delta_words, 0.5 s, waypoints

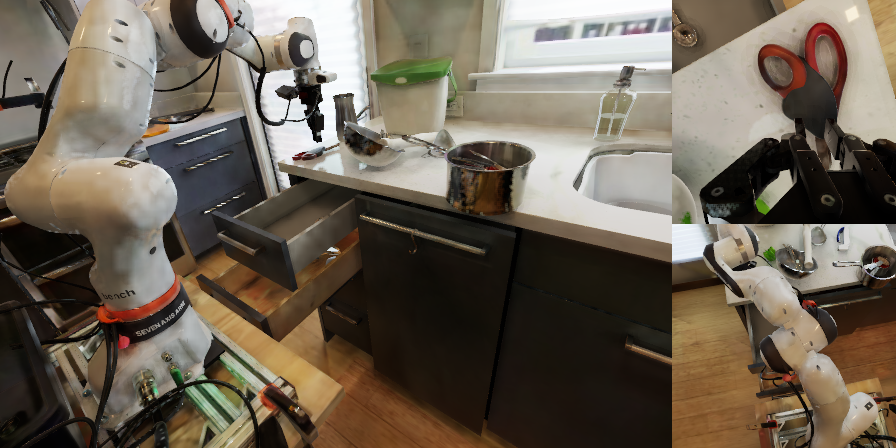R -104 304 1115, -1 100 -2, -38 1 93, 22. Camera 366, -7 50 86, 99 13 0

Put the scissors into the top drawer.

R left 2 down 29 away 2 tipaway 1 ccw 1 open 54
